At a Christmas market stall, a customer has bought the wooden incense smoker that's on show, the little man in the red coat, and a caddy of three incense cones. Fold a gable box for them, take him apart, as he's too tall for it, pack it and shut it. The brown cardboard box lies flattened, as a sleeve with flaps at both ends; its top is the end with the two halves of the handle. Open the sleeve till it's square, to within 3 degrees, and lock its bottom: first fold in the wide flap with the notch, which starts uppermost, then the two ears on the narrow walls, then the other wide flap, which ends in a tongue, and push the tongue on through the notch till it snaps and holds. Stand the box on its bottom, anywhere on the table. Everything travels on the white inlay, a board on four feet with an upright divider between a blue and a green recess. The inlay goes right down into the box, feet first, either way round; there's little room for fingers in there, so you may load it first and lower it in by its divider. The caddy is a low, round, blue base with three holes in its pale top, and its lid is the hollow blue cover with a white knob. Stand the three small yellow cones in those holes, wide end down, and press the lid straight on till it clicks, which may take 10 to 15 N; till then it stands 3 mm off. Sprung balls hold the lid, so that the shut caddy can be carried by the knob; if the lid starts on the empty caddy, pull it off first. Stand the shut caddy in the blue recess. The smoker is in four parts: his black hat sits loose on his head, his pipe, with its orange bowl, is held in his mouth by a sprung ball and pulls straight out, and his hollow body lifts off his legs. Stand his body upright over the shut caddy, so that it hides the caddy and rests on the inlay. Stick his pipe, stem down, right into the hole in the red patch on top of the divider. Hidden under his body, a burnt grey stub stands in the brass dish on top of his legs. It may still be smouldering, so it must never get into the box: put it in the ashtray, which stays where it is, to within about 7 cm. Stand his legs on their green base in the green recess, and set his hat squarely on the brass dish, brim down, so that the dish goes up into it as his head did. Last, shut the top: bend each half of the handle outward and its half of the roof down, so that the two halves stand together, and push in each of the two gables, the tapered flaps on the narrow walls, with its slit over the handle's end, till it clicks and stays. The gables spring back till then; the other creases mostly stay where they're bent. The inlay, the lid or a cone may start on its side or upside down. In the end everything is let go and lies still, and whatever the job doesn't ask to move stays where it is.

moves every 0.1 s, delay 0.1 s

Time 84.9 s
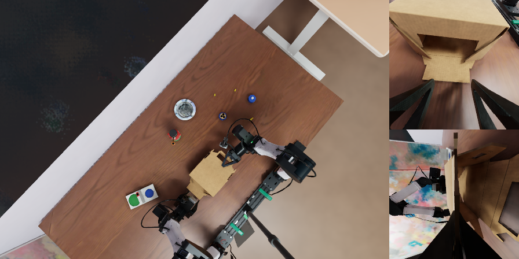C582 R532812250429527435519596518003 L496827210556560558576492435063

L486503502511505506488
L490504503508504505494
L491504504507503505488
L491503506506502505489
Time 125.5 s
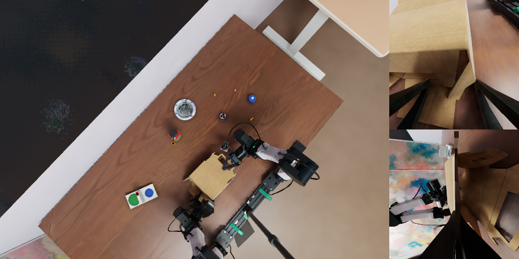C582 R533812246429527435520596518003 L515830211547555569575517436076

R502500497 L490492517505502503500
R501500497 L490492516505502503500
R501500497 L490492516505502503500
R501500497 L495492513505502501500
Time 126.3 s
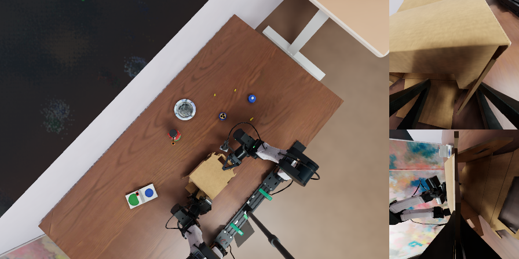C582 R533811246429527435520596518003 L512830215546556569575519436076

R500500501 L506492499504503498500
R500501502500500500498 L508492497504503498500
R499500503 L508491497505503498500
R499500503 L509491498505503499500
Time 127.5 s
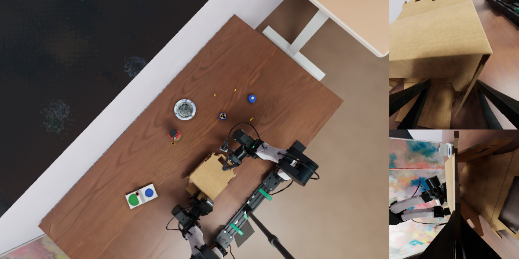C582 R533811245430527434520596518003 L514828214548553569573519434076

R499501502
hold
hold
hold
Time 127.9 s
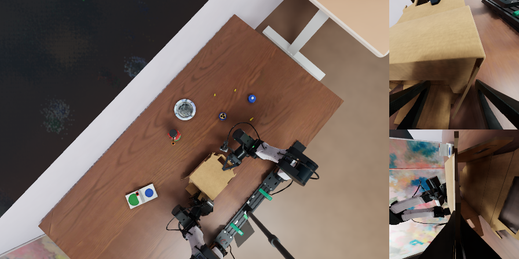C582 R533811245430526434520596518003 L514828214549552570573519434076

hold
hold
L493496494498500499500
L487491487496500497500
L479481487498501498500
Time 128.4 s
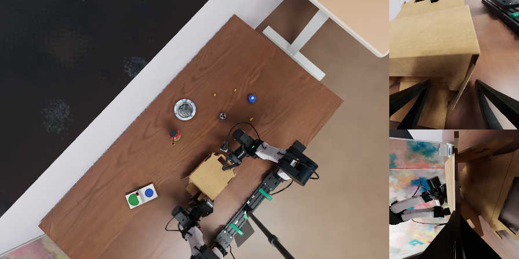C582 R533811245430526434520596518003 L515828211551553568575512435076

L473473493503503501500
L473469493504505501494
L474468491504506500494
L480480496505506503500
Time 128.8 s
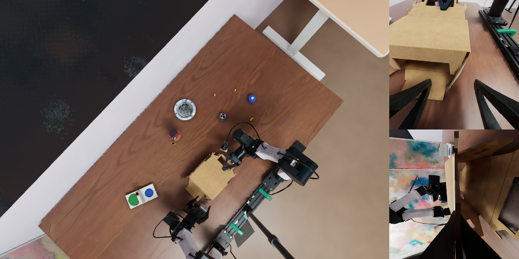C582 R533811245430526434519596518003 L509820205556552564576497435072

L486493501507505506500
L495499502504504505500
L497500501502503502500
L497500501
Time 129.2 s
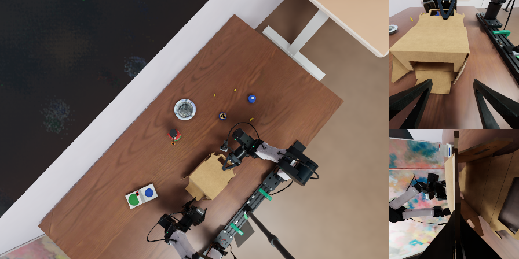C582 R533811245430526434519596518003 L506816204557551564574502433071

L496500502
L496500502
L498500501
hold
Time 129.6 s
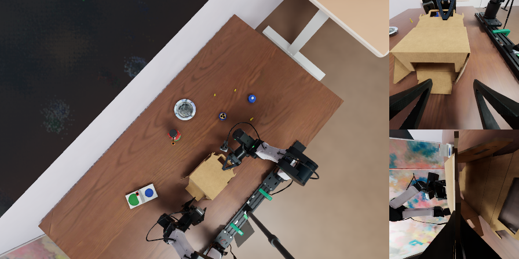C582 R533811245430526434519596518003 L505816204558551564573503431071

hold
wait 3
L501509502499499501495
L503518505498499501495
L508525506496498500492
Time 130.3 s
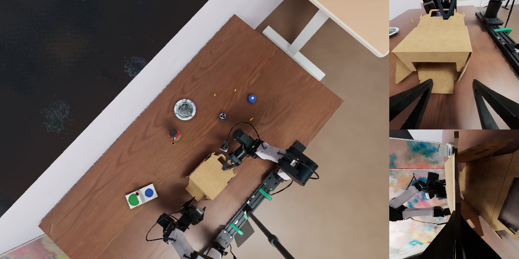C582 R533811245430526434519596518003 L503817205556552565573507432067

L515528503493498496494
L513520507492498494500
L507513512493498494500
L505508516494499495500
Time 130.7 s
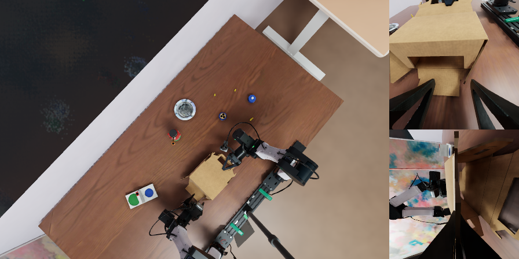C582 R533811245430526434519596518003 L503824209554553565574508433061

L503505519495499496500
L504502522496499497500
R501500497 L508502522496499497500
R501500496 L497496509496499496494
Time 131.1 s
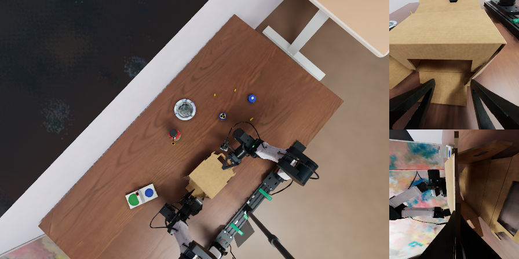C582 R533811246429527435520596518003 L503825215554554565574507433061

R501500497 L485491495496498496494
R502500498 L470482499
R502500498 L459477506503501504500
R501500498 L460483520504502506500
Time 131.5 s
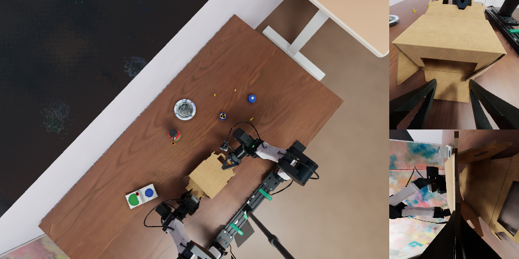C582 R533811246429527435520596518003 L498821216557554563576497435056

R501500498 L464493527504503506500
R501500498 L477500522501502503500
R501500498 L483503521500501501504
R501500498 L485502521
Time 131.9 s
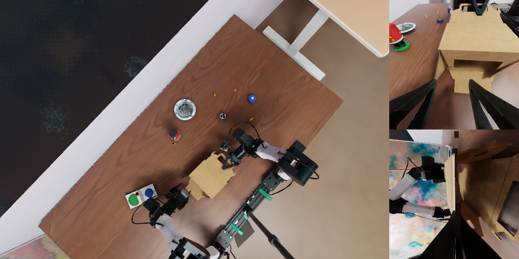C582 R533811246429527435520596518003 L486817223554554565575504434056

R501500498 L488502519
R501500498 L494502515
R501500498 L502509510497501498500
R501500498 L506517508497501498500
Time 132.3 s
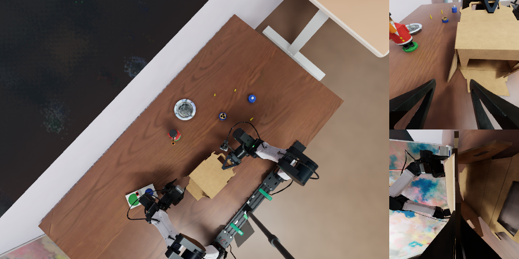C582 R533811246429527435520596518003 L480818228553554565575506434059

R501500499 L509523506497501498500
L509525505498501498500
L518519496497500497500
L527514487496500496500
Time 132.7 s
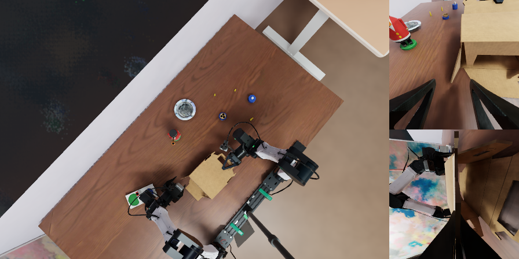C582 R533811246429527435520596518003 L480823230553554565575507434059

L533507483496500496500
L530499485
L523493491
L524495491
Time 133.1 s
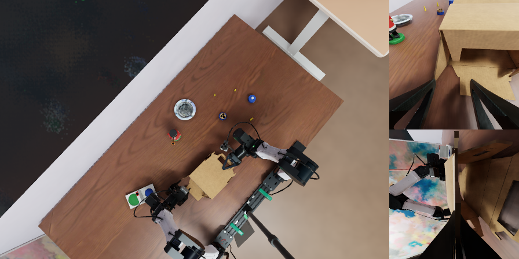C582 R533811246429527435520596518003 L487827225554554564575503434059

L520496493
L520495492
L516494495
L516494497
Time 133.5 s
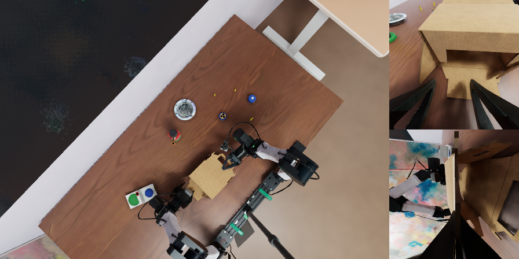C582 R533811246429527435520596518003 L491827222555554564575502434059

L515494499
L517494500
L516494500
L517495499
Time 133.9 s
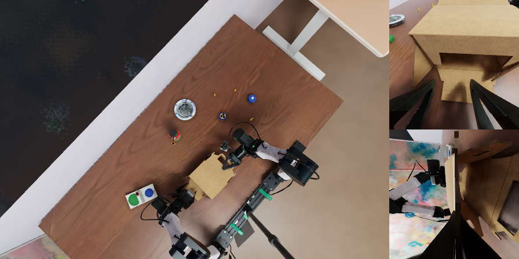C582 R533811246429527435520596518003 L494827222554554564575503434059

L514495499
L511495499
L508495500
L508495500
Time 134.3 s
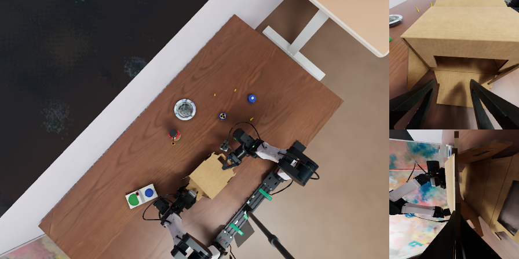C582 R533811246429527435520596518003 L496827222555554564575502434059

L508495500
L508495500
L506496500
L503499500
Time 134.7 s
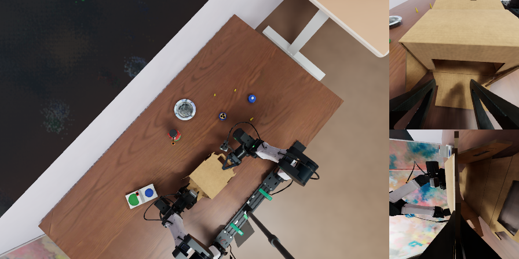C582 R533811246429527435520596518003 L497826222555554564575502434059

hold
hold
hold
hold
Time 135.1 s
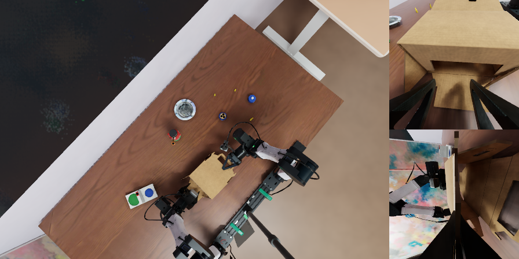C582 R533811246429527435520596518003 L497826222555554564575502434059

hold
L502500498500501501511
L503499496499501501511
L504499494499501502514
L504500493499500502509
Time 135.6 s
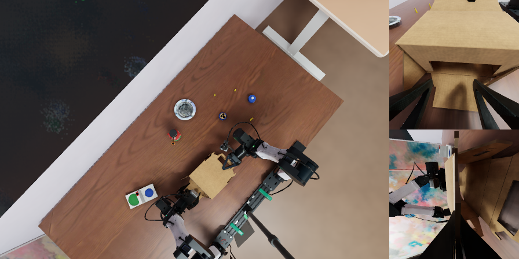C582 R533811246429527435520596518003 L498825221555554564575502434072

L504501492498500502514
L504502492497500502510
L505501499498500502505
L508502504
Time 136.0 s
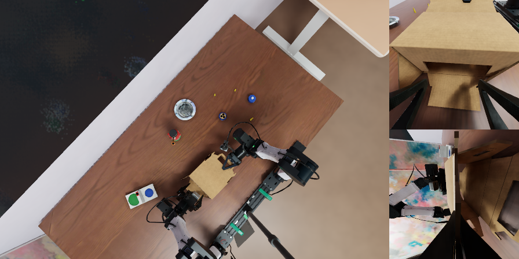C582 R533811246429527435520596518003 L500824219554555563575502434087

L511502508
L513503507496500499500
L513502507496499499500
L512502508496498499500
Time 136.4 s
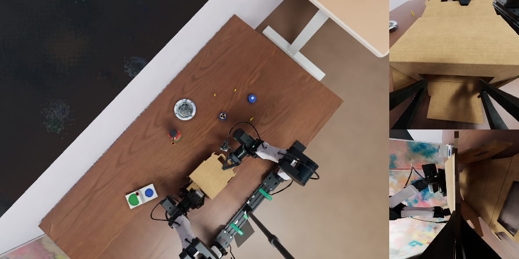C582 R533811246429527435520596518003 L504824223554555563574505432087

L508503504496498499500
L504503501496498498500
L500503497497499499500
L497503495
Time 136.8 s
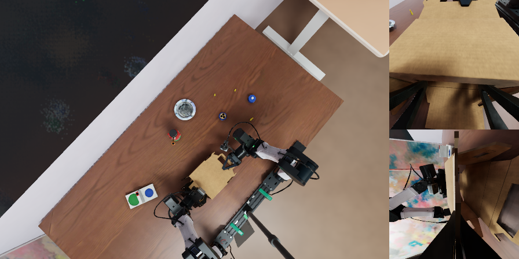C582 R533811246429527435520596518003 L506824224553556563574504433087

L495503493
L493503493
L491502493
L489502494
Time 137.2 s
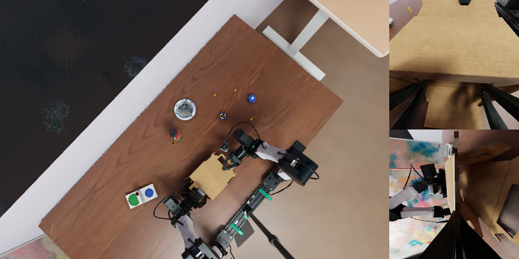C582 R533811245429527434519596518003 L506824223554557562575501433087

L489501496
L489501498
L489502498
L489502498
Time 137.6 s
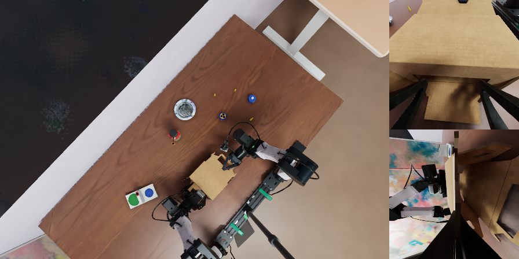C582 R533811245429527434519596518003 L505824221554557561574501433087

L489502498
L489503498
L489503498
L488503499
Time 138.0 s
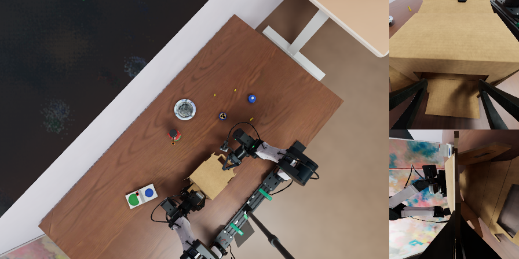C582 R533811245429527434519596518003 L504824219554558561574502433087

L488503499
L488503499
L484501493
L479499488
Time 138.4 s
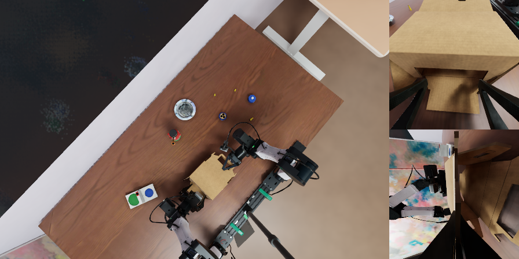C582 R533811245429527434520596518003 L503824218554558561574501433087

L474498486502500502488
L474499487503501504488
L477500489503502504494
L480502491502502505484
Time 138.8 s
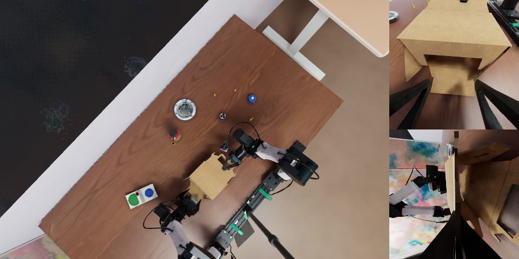C582 R533811245429527434520596518003 L497822213554557561575499434076

L482504492501502505484
L484504492500502504492
L485505492499501503500
L485505492499501503500
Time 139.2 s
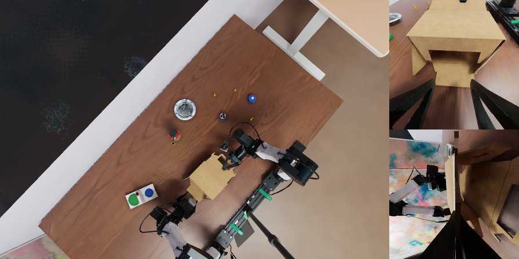C582 R533811245429527434520596518003 L494822211554558561575501433061

L485505492499501503500
L486505493499501503500
L488506495
L490506496
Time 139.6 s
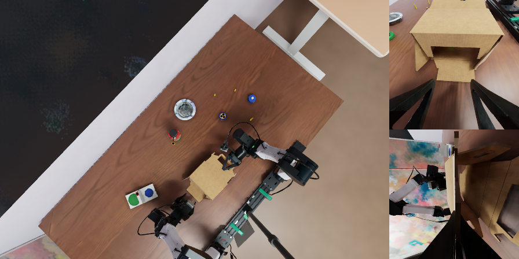C582 R533811245429527434519596518003 L492821209553559561574502433061

L491506497
L492505497
L492505498
L492505498
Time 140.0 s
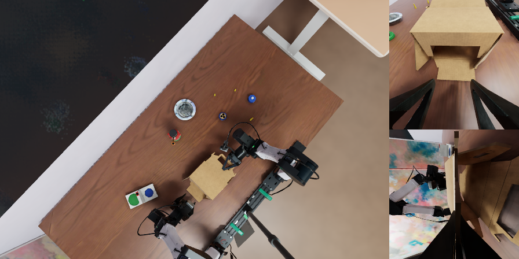C582 R533811245429527434519596518003 L492822209553559561574503433061

L494504498
L497503498
L498501499
hold
